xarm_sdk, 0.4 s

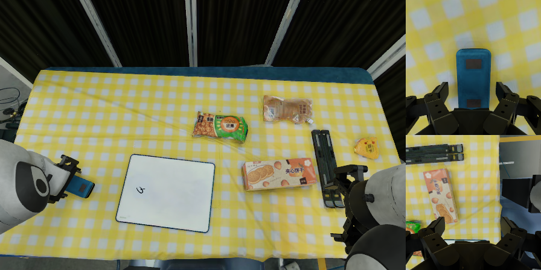R 328 -252 302, -2 0 -100, -100 1 2, 85. L 369 439 43, 0 0 -100, -96 28 0, 72. Camera 289 7 761, 36 2 -93, 8 -100 0
right.set_servo_cartesian([327.9, -252.2, 302.3, 178.6, -0.3, -90.5])
right.set_gripper_position(849)
left.set_servo_cartesian([369.0, 439.0, 42.8, 179.8, 0.1, -106.3])
left.set_gripper_position(720)

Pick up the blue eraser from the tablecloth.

left.set_servo_cartesian([369.2, 439.2, 30.3, 179.8, 0.2, -106.2])
